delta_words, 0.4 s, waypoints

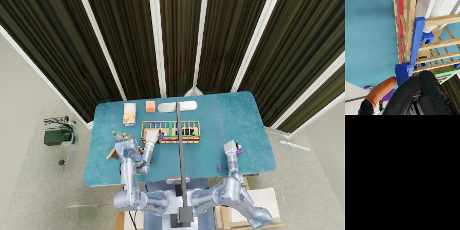R 403 1273 449, 11 99 2, -22 0 97, 70, tips -43 81 128, -59 139 143, -43 77 79, -57 76 66, -73 78 57. L -106 1222 530, 64 75 16, 0 -21 98, 19, tips 12 96 116, 35 119 140, 30 84 80, 44 81 69, 59 84 56. Camera 1354, -2 86 51, 100 2 0

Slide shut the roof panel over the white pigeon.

R right 0 close 44t500500500i500500500l500500500 L left 38 tipaway 0 close 19i500500500l500500500
